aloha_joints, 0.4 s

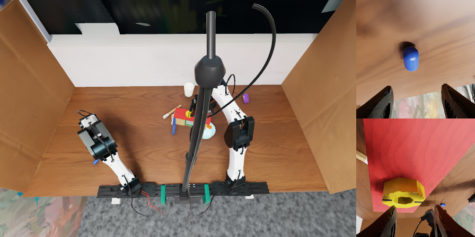R joints 19 116 116 -83 -29 109, 364 -50 214, -4 50 -86, -100 -3 3, 32. L joints 36 111 74 -67 -27 66, 186 489 61, -45 24 -86, -53 -85 4, 41. Camera -184 42 995, 55 -2 -84, -2 -100 1
[0.630, 1.945, 1.283, -1.162, -0.469, 1.153, 0.45, 0.328, 2.017, 2.022, -1.448, -0.511, 1.896, 0.35]

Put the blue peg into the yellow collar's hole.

[0.632, 1.958, 1.276, -1.119, -0.478, 1.141, 0.46, 0.168, 2.109, 2.196, -1.418, -0.442, 1.398, 0.36]
